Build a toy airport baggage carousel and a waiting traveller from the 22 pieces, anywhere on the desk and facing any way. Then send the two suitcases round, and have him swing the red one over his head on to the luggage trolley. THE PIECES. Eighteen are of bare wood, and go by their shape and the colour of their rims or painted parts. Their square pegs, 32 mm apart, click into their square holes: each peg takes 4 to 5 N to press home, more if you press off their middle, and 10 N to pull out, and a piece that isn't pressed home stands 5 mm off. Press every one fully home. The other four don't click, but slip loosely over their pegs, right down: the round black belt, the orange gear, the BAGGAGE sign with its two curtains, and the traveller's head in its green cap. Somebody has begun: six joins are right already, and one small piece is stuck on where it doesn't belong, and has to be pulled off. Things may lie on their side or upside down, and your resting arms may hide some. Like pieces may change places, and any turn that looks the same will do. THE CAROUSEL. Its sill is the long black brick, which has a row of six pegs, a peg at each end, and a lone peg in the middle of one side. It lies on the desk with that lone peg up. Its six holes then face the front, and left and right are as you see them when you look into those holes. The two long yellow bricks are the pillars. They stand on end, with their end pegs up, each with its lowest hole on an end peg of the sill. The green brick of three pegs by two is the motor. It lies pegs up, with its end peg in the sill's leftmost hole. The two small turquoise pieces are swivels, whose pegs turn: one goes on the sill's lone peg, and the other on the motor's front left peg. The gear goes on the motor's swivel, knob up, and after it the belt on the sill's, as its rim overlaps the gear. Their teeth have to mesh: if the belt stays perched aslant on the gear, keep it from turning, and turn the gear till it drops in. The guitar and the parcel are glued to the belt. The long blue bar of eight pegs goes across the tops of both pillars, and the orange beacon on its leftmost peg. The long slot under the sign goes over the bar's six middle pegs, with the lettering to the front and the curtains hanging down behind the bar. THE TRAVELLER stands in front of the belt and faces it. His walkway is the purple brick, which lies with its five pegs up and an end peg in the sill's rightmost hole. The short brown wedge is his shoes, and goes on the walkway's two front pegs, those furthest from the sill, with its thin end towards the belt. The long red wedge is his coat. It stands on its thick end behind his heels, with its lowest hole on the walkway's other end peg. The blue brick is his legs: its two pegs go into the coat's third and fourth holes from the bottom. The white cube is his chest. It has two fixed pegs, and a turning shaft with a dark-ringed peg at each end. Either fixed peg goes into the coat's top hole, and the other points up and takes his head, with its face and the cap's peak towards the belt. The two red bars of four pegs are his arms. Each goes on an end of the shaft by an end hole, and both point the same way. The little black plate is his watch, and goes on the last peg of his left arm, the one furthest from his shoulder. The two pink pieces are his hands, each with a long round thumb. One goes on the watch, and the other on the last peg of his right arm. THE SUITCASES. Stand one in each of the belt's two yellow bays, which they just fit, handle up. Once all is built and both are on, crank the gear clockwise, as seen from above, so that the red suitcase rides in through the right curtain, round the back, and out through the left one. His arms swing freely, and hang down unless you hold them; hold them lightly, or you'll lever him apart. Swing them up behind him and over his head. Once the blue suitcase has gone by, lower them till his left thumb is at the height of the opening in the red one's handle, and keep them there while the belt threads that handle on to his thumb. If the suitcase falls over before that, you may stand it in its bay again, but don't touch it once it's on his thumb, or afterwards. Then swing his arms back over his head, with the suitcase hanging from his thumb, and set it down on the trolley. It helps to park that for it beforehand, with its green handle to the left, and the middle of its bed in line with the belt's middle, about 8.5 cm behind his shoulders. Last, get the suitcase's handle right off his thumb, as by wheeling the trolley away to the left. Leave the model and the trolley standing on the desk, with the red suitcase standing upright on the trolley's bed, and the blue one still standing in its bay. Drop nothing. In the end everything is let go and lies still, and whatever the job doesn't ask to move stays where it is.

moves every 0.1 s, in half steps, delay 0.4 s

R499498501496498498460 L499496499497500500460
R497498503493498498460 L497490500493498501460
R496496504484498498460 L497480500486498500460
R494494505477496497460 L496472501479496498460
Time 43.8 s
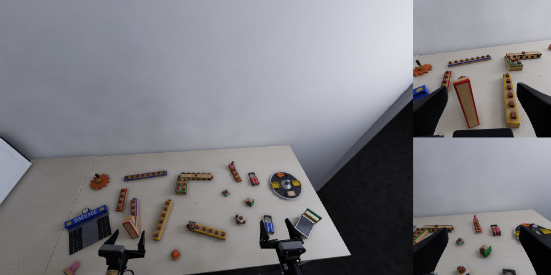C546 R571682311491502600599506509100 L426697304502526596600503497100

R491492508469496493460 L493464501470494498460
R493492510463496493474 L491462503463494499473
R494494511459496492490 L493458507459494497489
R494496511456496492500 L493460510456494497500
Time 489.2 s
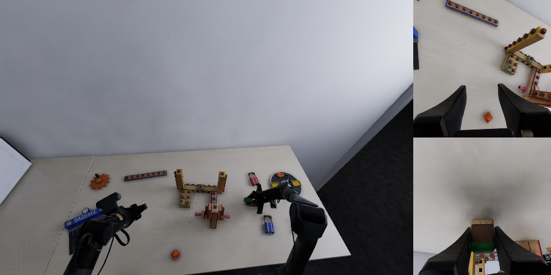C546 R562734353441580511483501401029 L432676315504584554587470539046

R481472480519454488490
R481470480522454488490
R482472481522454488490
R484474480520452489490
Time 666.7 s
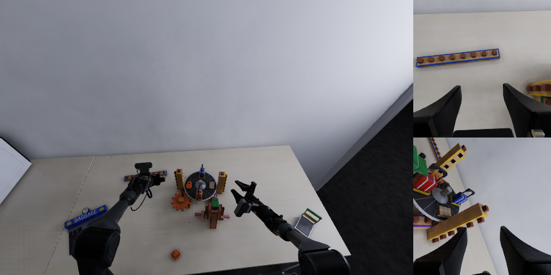C546 R537690353442518579531415542045 L428711373493581558599500512060

R504496504 L449538554506492497500
R503496503 L456534547504494499500
R503496503 L468520533504496499500
R500496503 L478516529504496499500
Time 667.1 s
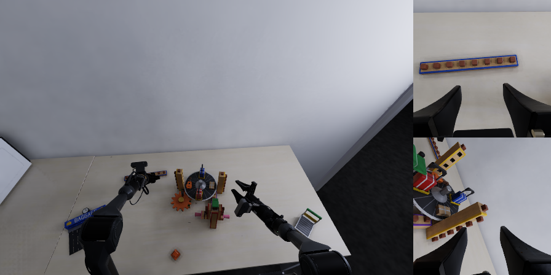C546 R538689353443518580531414541045 L419719381491580559599500516060

R500496503 L484516526504496499500
R500496503 L486516526
R500496503 L487514524
R500496503 L487512521
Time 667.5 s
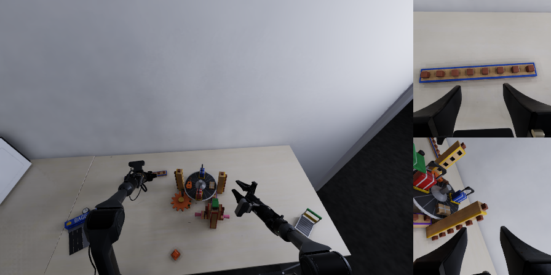C546 R538689353443518580531415542045 L414724386489579560599500517060

R500496503 L488504517
R500496503 L490504515
L491504517
L490508518
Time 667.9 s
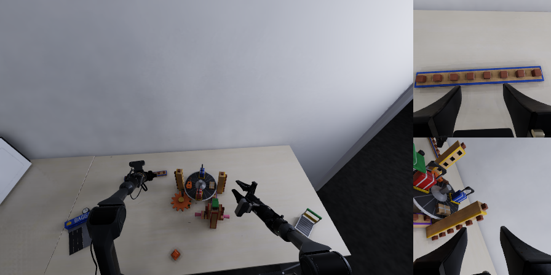C546 R538689353443518580531415542045 L413728389489579560598500518060

L491506517
L491502514
L491498511
L493496510
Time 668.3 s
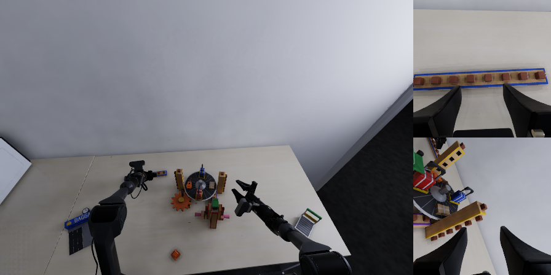C546 R538689353443518580531414541045 L413730390489579560598500518060

L491494508
L491494508
L493494507
L494496508
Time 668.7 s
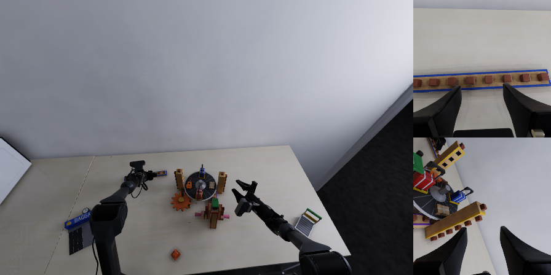C546 R538689353443518580531414541045 L412731391489579560598500518060

L494494508
L494496508
L494496508
L494494508
L494494508
L494496508
L494496508
L493496507
L493496507
L494494508
L493496507
L493496507
L493496507
L493496507
L493494507
L494496505
L497496506
L498498504
L498498504
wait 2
L497510508
L495518515
L497522517
L497516511
L497512511
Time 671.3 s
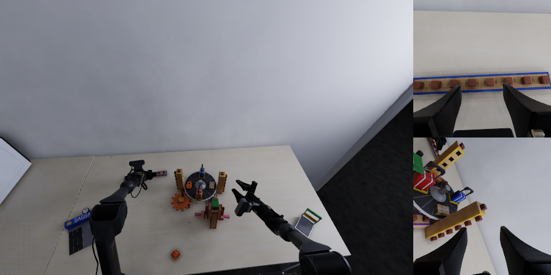C546 R538689353443518580531414541045 L411730392489579561598500518060

L497510511
L495510513
L497510511
L497510511503500500500
